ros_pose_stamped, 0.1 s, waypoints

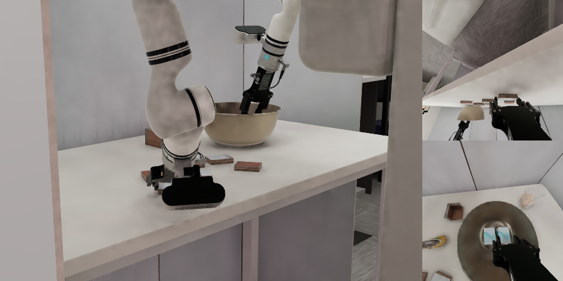R 457 -258 82, 40 -4 -91, -11 -99 0, 46. L 257 206 22, 65 -51 -56, 62 79 0, 61. Camera -524 913 326, 68 -70 -21, -72 -70 0
right_pose: {position: {x: 0.4571, y: -0.2577, z: 0.0819}, orientation: {x: 0.977, y: -0.052, z: 0.208, w: 0.011}}
right_gripper: {position: 0.0463}
left_pose: {position: {x: 0.2572, y: 0.2059, z: 0.0222}, orientation: {x: 0.287, y: 0.835, z: -0.154, w: 0.443}}
left_gripper: {position: 0.0614}

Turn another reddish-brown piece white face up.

right_pose: {position: {x: 0.4571, y: -0.2577, z: 0.0820}, orientation: {x: 0.977, y: -0.049, z: 0.207, w: 0.011}}
right_gripper: {position: 0.0453}
left_pose: {position: {x: 0.2608, y: 0.2066, z: 0.0460}, orientation: {x: 0.406, y: 0.790, z: -0.079, w: 0.452}}
left_gripper: {position: 0.0626}
